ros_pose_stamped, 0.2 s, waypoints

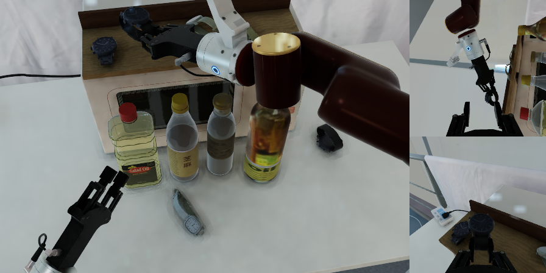R 700 79 346, 76 58 -30, 57 -81 -13, 21. L 467 161 279, 62 -65 44, 36 -27 -89, 40. Camera 110 90 833, 59 -11 -80, -18 -98 0
right_pose: {position: {x: 0.6998, y: 0.0788, z: 0.3459}, orientation: {x: -0.778, y: -0.205, z: -0.548, w: 0.228}}
right_gripper: {position: 0.0212}
left_pose: {position: {x: 0.4672, y: 0.1612, z: 0.2790}, orientation: {x: -0.179, y: 0.496, z: -0.778, w: 0.343}}
left_gripper: {position: 0.0399}

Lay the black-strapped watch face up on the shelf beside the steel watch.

right_pose: {position: {x: 0.7180, y: 0.0793, z: 0.3451}, orientation: {x: -0.778, y: -0.222, z: -0.555, w: 0.193}}
right_gripper: {position: 0.0000}
left_pose: {position: {x: 0.4673, y: 0.1610, z: 0.2790}, orientation: {x: -0.179, y: 0.499, z: -0.775, w: 0.344}}
left_gripper: {position: 0.0402}
